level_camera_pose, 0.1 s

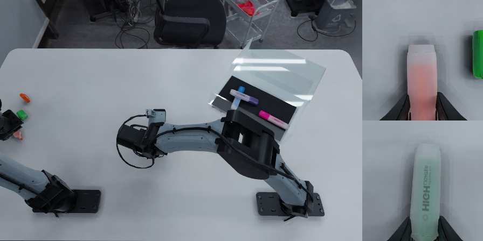R -78 716 332, 2 78 63, 100 -3 0, 24. L -625 717 346, -31 91 26, 65 1 76, 24. Camera 733, 0 88 47, 100 0 0
R480679333502578563600497500024 L344679337469591526565501576024

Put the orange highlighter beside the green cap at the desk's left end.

R478680333500577563600498503008 L344679337470591527566500575010
